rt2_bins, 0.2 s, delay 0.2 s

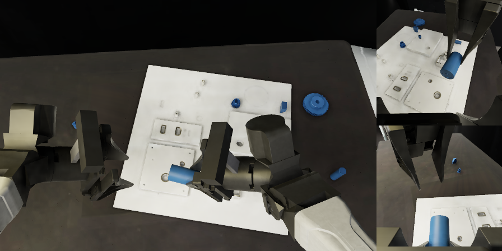R 328 -44 119, 27 83 -49, 95 -30 2, 29. L 348 90 123, 14 -84 -53, -99 -17 1, 53. Camera 154 -14 735, 42 -4 -91, -7 -100 1

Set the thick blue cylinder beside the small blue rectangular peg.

0 128 131 129 128 128 136 177 125 125 128 127 127 122 73
